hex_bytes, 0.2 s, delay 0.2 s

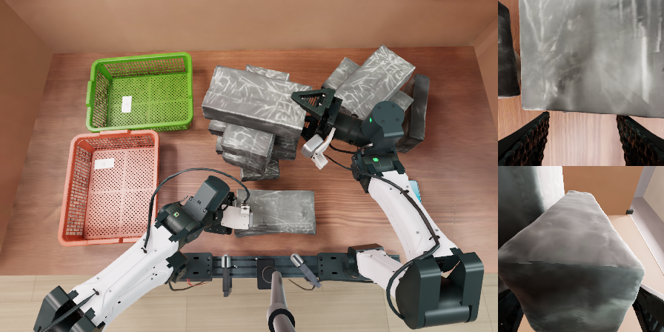R 88 579 318, -91 0 40, 0 -100 1, 88. L -65 820 135, 41 88 24, -6 29 -96, 61. Camera 913, -2 95 31, 100 2 0

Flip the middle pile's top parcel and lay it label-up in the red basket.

7FE805802807805807E9D8A780083B7EB7FB7F9518
